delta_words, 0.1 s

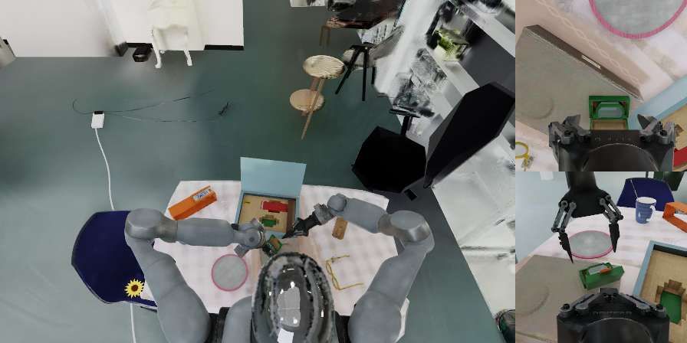R 137 1157 548, -79 56 -24, -29 1 96, 0. L 64 1158 500, 28 93 23, -63 0 78, 89. Camera 1258, 1 78 63, 100 -1 0

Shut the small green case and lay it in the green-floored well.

R left 1 down 2 away 3 tipaway 0 L up 1 away 1 tipaway 0 open 1
